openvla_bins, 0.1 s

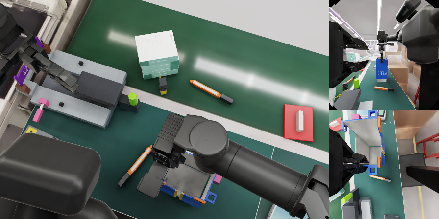R 4 143 1000, 0 35 94, -90 -41 15, 4. L -248 -67 976, 82 56 -12, -7 31 95, 37. Camera 1200, 0 -34 -94

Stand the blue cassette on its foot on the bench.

128 126 124 128 128 128 0 128 128 128 128 127 129 68
